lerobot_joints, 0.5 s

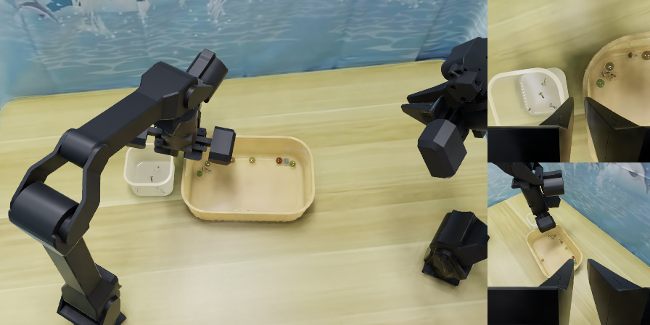R joints -8 48 91 -80 1 0, 120 -186 374, 55 57 -61, 72 -69 1, 13. L joints 10 97 72 -62 -9 -20, 261 134 90, 15 8 -99, -31 -94 -12, 11. Camera -226 89 935, 47 -7 -88, -16 -99 -1
{"right_j1.pos": -8.4, "right_j2.pos": 48.3, "right_j3.pos": 91.0, "right_j4.pos": -80.3, "right_j5.pos": 1.2, "right_j6.pos": 0.4, "right_grip.pos": 15, "left_j1.pos": 10.5, "left_j2.pos": 96.8, "left_j3.pos": 72.3, "left_j4.pos": -61.9, "left_j5.pos": -8.9, "left_j6.pos": -20.1, "left_grip.pos": 13}

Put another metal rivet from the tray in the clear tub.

{"right_j1.pos": -8.9, "right_j2.pos": 49.5, "right_j3.pos": 91.0, "right_j4.pos": -80.3, "right_j5.pos": 0.7, "right_j6.pos": 0.3, "right_grip.pos": 17, "left_j1.pos": -2.7, "left_j2.pos": 100.0, "left_j3.pos": 75.4, "left_j4.pos": -61.2, "left_j5.pos": -14.6, "left_j6.pos": -35.0, "left_grip.pos": 13}
